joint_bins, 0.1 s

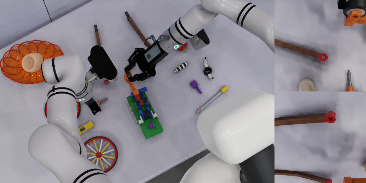R joints 47 111 -96 -40 -99 -65 276, 401 0 78, 9 71 -70, -99 14 1, 29. L joints -63 -104 125 31 107 68 250, 399 127 15, -1 -14 -99, -100 3 1, 21. Camera 14 224 1205, 28 -17 -94, -53 -85 0

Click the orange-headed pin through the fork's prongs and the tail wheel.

128 128 128 128 128 128 128 0 129 128 128 129 128 128 127 0
